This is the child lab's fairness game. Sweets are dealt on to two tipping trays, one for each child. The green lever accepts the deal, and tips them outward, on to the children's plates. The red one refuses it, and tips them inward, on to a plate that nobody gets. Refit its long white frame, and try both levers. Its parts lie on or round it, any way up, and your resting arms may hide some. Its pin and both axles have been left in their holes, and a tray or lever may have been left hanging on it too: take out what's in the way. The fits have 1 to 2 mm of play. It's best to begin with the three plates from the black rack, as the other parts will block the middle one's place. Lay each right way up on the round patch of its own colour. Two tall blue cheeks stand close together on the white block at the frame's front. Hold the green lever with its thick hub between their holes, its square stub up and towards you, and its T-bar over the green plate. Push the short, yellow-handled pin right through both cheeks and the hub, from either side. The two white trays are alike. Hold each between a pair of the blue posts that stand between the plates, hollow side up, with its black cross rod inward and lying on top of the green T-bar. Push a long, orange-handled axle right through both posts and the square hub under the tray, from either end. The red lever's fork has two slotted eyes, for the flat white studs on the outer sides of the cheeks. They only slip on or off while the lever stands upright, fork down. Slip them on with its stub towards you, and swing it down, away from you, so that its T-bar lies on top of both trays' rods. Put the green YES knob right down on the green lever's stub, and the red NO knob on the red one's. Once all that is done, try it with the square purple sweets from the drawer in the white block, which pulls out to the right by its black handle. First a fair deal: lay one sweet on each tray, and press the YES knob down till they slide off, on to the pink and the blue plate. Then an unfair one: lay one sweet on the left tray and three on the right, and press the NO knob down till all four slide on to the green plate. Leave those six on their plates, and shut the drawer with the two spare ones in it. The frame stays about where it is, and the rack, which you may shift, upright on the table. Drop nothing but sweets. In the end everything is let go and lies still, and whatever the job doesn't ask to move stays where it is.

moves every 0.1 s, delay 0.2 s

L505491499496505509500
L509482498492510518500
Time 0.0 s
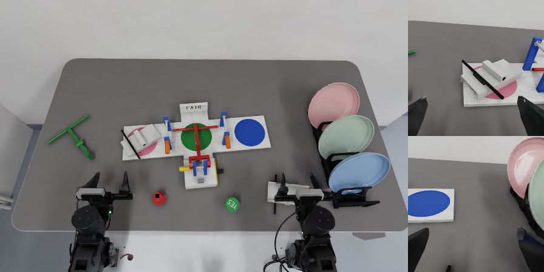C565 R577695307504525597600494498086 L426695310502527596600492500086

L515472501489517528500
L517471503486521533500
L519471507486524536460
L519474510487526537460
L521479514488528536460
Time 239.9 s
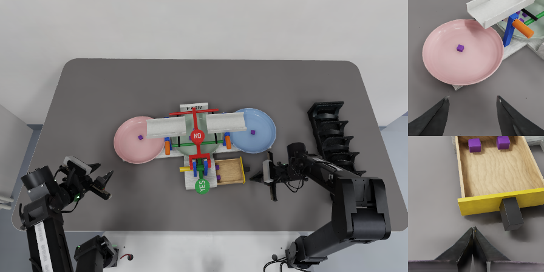C565 R542722309427568503506502600000 L425684310537565567587501451044

R477486506505499506500
R473486505505499506500
R468486505504499506500
R465485504504499506500
R464485504504500506500
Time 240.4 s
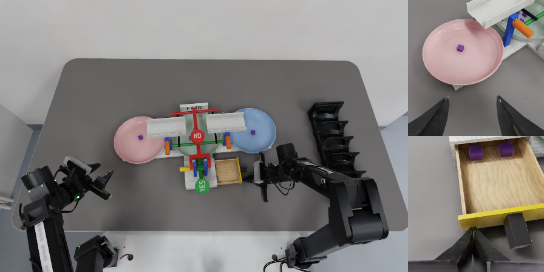C565 R534723308427568503506502600000 L425684310537565567587501451044

R463484503504500506500
R463484503504499506500
R467484504504499507500
R471484504504499507500
R476485504503498506500
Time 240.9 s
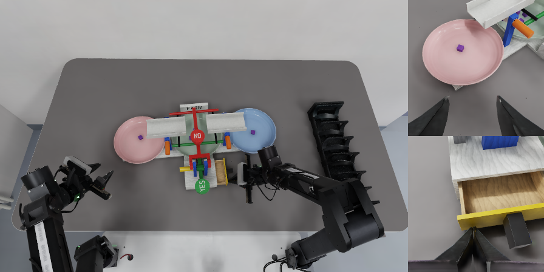C565 R522723308427568504507502600000 L425684310537565567587501451044

R479485503503498506500
R485484504503498506500
R487483505504498507500
R489483505504497507500
R489483504504497507500
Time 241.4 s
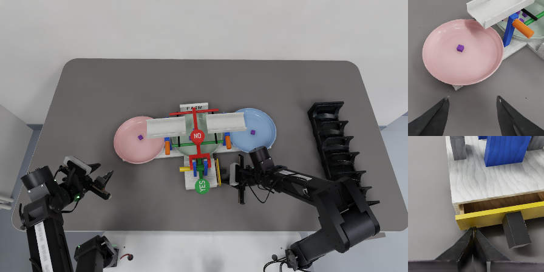C565 R518723307428569505509502600000 L425684310537565567587501451044

R489484503504497507500
R489484504504497507500
R491486503503497506500
R494490501501498504500
R496494501
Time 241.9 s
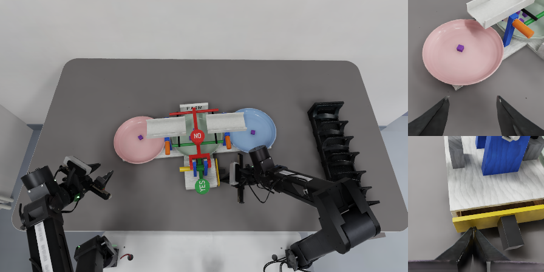C565 R516721308425566505507500600000 L425684310537565567587501451044

R498497500
R499498500
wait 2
R509492500
R518484499
R529478498500500499540
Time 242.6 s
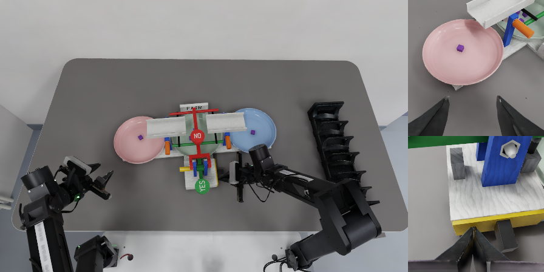C565 R515718308423564505506500600000 L425684310537565567587501451044

R534478495499500498540
R538474492499500498530
R539471489499499498510
R531476488498499498500
R524483489497499498500
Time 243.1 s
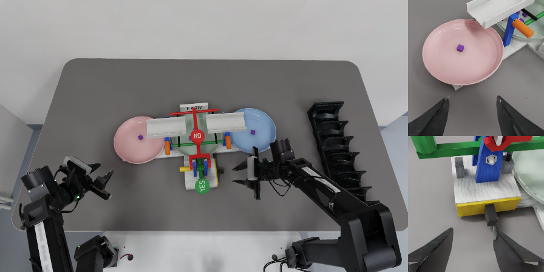C565 R530704308422563507507497600039 L425684310537565567587501451044

R514494492498499498500
R507499495
R503502496
R502503497
R502503498
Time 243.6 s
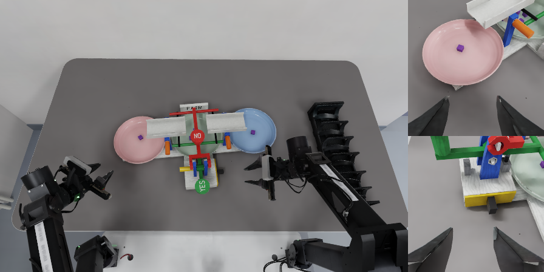C565 R535699306423563506506498600039 L425684310537565567587501451044

R502503498
R502503498
R502503499
R502503499
R502502499
R501502499
hold
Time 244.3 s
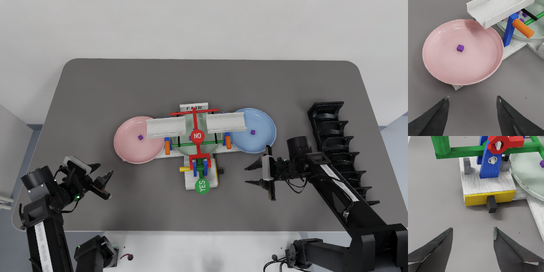C565 R536699306423564506506498600039 L425684310537565567587501451044

hold
hold
hold
hold
hold
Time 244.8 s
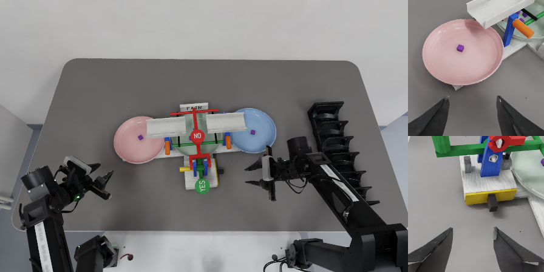C565 R536699306423564506506498600039 L425684310537565567587501451044

hold
hold
hold
hold
hold
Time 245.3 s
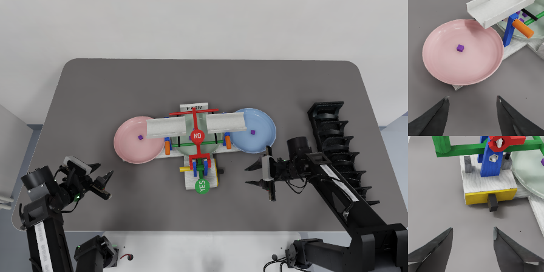C565 R536699306423564506506498600039 L425684310537565567587501451044

hold
hold
hold
hold
hold
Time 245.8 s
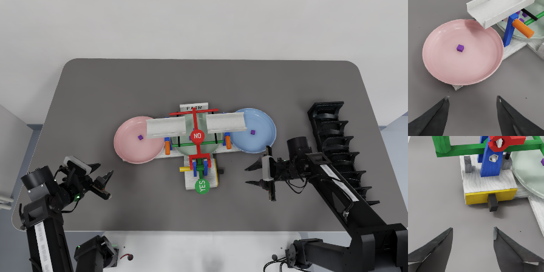C565 R536699306423564506506498600039 L425684310537565567587501451044

done
